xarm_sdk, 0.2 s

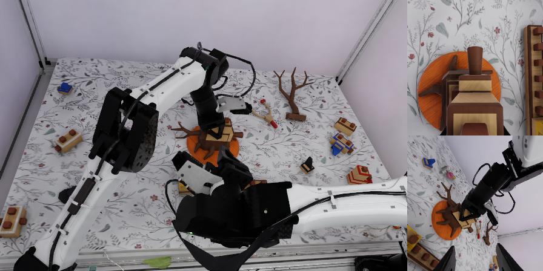R 213 66 202, 97 0 -24, 21 -46 86, 49. L 385 22 86, -11 -43 -90, -99 1 11, 31. Camera -122 206 699, 62 -18 -77, -10 -98 15
right.set_servo_cartesian([213.1, 66.3, 202.3, 105.6, -26.6, 83.0])
right.set_gripper_position(437)
left.set_servo_cartesian([385.2, 21.7, 85.7, 172.8, -25.2, -87.4])
left.set_gripper_position(278)

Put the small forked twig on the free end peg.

right.set_servo_cartesian([209.2, 67.0, 204.6, 105.5, -26.8, 83.0])
right.set_gripper_position(444)
left.set_servo_cartesian([403.0, 17.8, 102.9, 179.3, -28.0, -90.7])
left.set_gripper_position(163)
